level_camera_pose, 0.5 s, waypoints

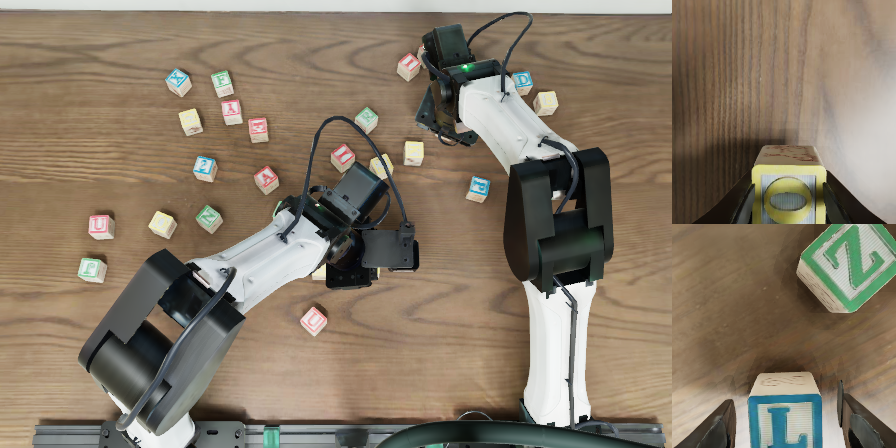R 207 882 491, 14 94 30, 91 0 -42, 48. L 62 864 236, 39 92 2, 0 3 -100, 30. Camera 911, 1 94 33, 100 -2 0
R552721373514594530591500458048 L516716309539592502500503400030

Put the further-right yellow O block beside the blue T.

L513721309535594500502499400023
